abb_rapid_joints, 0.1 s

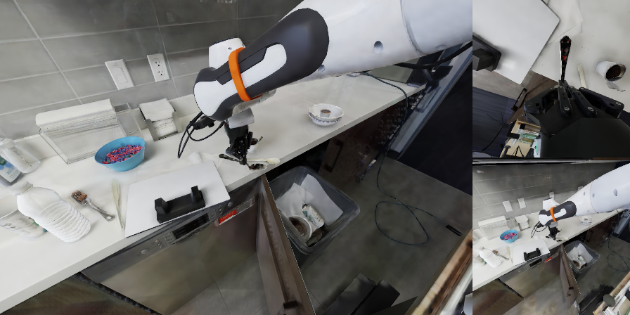R joints 53 40 -41 -89 26 114 159, 624 232 55, -10 -6 -99, 45 -89 1, 8. Camera 245 466 451, 67 -37 -65, -52 -85 -5
MoveAbsJ [53.2,40.2,-41.1,-89.5,26.0,113.7,158.9], vmax, fine, tool0;
g_MoveTo 7.9;

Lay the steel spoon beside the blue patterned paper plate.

MoveAbsJ [50.8,36.7,-41.0,-90.9,22.3,113.9,142.8], vmax, fine, tool0;
g_MoveTo 0.1;
